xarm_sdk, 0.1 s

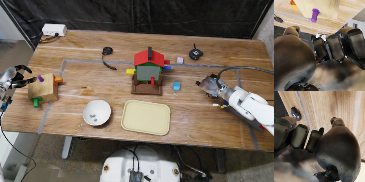R 549 -305 84, 34 -9 -94, -82 -52 -25, 30, tips 4 -138 243, 4 -176 243, 13 -139 144, 30 -147 140, 45 -146 122. L 542 537 167, 52 -45 -73, 68 73 4, 35, tips -41 137 239, -41 180 239, -17 145 149, 0 151 138, 18 158 128. Camera 38 19 900, 52 2 -86, 4 -100 0
right.set_servo_cartesian([549.3, -304.6, 83.9, -165.0, -14.5, -61.5])
right.set_gripper_position(268)
right.move_thumb(3.9, -137.6, 243.1)
right.move_index(4.1, -175.7, 243.0)
right.move_middle(12.8, -139.4, 143.8)
right.move_ring(29.7, -146.8, 139.5)
right.move_little(45.4, -145.9, 122.3)
left.set_servo_cartesian([542.3, 536.8, 167.0, 177.0, 42.9, 134.8])
left.set_gripper_position(310)
left.move_thumb(-41.1, 136.5, 239.1)
left.move_index(-41.1, 179.9, 238.9)
left.move_middle(-16.8, 145.1, 148.8)
left.move_ring(-0.3, 151.4, 137.6)
left.move_little(18.2, 157.9, 127.7)

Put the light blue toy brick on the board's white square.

right.set_servo_cartesian([559.6, -283.7, 86.3, -165.3, -18.5, -53.4])
right.set_gripper_position(326)
right.move_thumb(3.3, -136.2, 243.6)
right.move_index(3.6, -177.4, 243.7)
right.move_ring(29.6, -146.9, 139.5)
right.move_little(45.3, -146.0, 122.2)
left.set_servo_cartesian([542.5, 536.6, 166.8, 177.0, 42.9, 134.8])
left.set_gripper_position(322)
left.move_thumb(-41.0, 137.0, 239.0)
left.move_index(-40.8, 179.2, 238.7)
left.move_little(18.1, 158.0, 127.6)
